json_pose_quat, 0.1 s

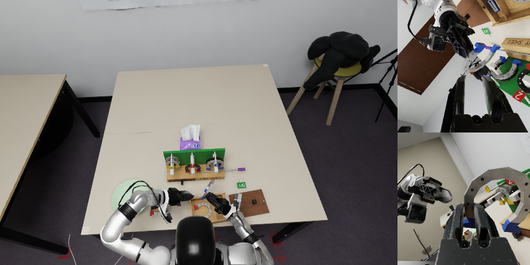R 250 -49 182, 54 74 41, 81 -32 -49, 12. L 242 26 218, 18 -87 -47, 63 46 -63, 22. Camera -88 2 1150, 57 -3 -82, -7 -100 -1
{"right": {"position": [0.250, -0.049, 0.182], "rotation": [0.573, -0.534, -0.104, -0.613], "gripper": 0.012}, "left": {"position": [0.242, 0.026, 0.218], "rotation": [0.244, 0.247, 0.820, -0.456], "gripper": 0.022}}

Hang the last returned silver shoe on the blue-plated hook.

{"right": {"position": [0.275, -0.054, 0.165], "rotation": [0.423, -0.588, -0.092, -0.683], "gripper": 0.000}, "left": {"position": [0.243, 0.026, 0.218], "rotation": [0.244, 0.247, 0.820, -0.454], "gripper": 0.023}}
